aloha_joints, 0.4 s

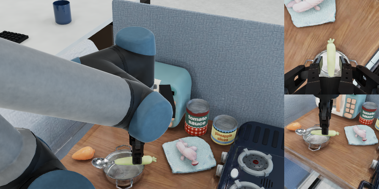R joints -205 -114 149 -125 -90 35, 282 15 71, 0 0 -100, -87 -49 0, 36. Camera -264 -266 647, 75 36 -56, 44 -90 0
[-3.582, -1.989, 2.596, -2.177, -1.572, 0.616, 0.42]

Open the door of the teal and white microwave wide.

[-3.478, -1.984, 2.459, -2.113, -1.574, 0.448, 0.42]
